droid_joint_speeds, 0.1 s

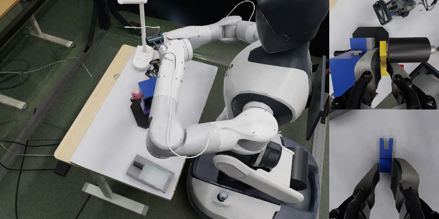R joints -38 -50 25 -83 -30 -28 70, 476 -149 18, 13 31 -94, 92 -39 0, 16. L joints -6 -57 -8 -112 -6 31 -66, 409 -11 316, 37 -38 -85, -72 -69 -1, 7. Camera 110 743 1244, 19 -51 -84, -94 -35 0

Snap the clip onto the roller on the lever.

[0.03, 0.00, 0.02, -0.05, 0.07, 0.04, 0.09, 1.00, 0.00, 0.00, 0.00, 0.00, 0.00, 0.00, 0.00, 1.00]
